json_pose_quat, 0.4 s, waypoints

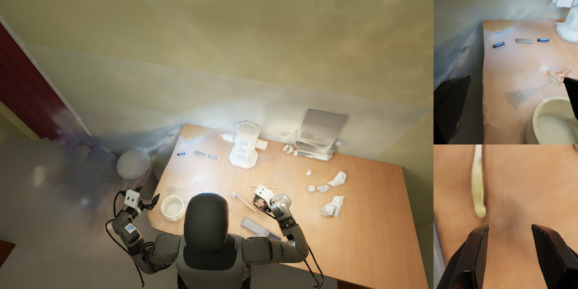R 239 -217 44, 22 30 -93, 80 -59 0, 37. L 229 276 167, 89 -36 -29, -36 -93 6, 82. Camera -128 -25 1074, 56 3 -83, 5 -100 0
{"right": {"position": [0.239, -0.217, 0.044], "rotation": [0.087, -0.876, -0.442, -0.171], "gripper": 0.037}, "left": {"position": [0.229, 0.276, 0.167], "rotation": [0.132, 0.792, -0.128, 0.582], "gripper": 0.082}}

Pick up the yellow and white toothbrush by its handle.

{"right": {"position": [0.236, -0.166, 0.042], "rotation": [0.090, -0.870, -0.455, -0.167], "gripper": 0.036}}
